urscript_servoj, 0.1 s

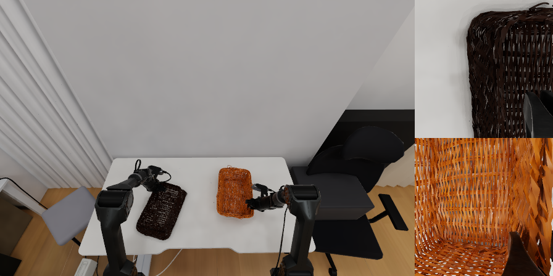R joints -2 119 -43 91 20 -84, 334 -245 75, 28 31 -91, -10 -93 -35, 28. L joints -2 116 -69 -8 34 21, 407 268 137, 19 -7 -98, -34 -94 0, 7. Camera -116 17 1105, 68 -2 -73, -2 -100 1
servoj([-0.0263, 2.0728, -0.7488, 1.5939, 0.3418, -1.4704]) # right
rq_move(184) # right
servoj([-0.0352, 2.0186, -1.2112, -0.1374, 0.5923, 0.3605]) # left
rq_move(237) # left

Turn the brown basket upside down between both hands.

servoj([-0.0191, 2.0696, -0.7598, 1.6071, 0.3233, -1.4828]) # right
rq_move(255) # right
rq_move(240) # left
